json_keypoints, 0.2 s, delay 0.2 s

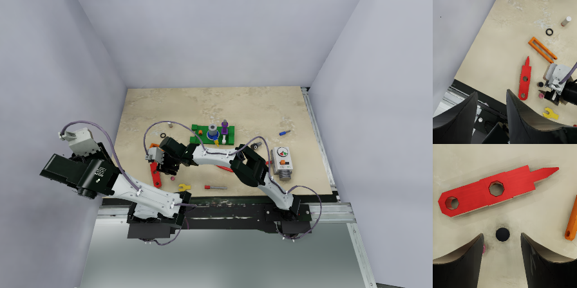R 206 251 50, 0 72 -69, 100 1 1, 43. L 117 389 337, 74 37 -57, 43 -90 -2, 34. Camera -163 8 966, 48 0 -88, -1 -100 -1
{"right": {"points": [206.6, 164.3, 133.3, 174.8, 250.3, 49.7, 238.2, 250.8, 50.2]}, "left": {"points": [28.7, 344.7, 405.1, 128.8, 364.1, 336.2, 105.2, 413.2, 337.3]}}

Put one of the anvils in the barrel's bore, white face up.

{"right": {"points": [207.7, 165.8, 126.7, 174.9, 250.9, 42.3, 238.8, 251.9, 42.8]}, "left": {"points": [32.9, 348.0, 410.9, 136.5, 363.8, 346.4, 114.7, 414.0, 346.8]}}
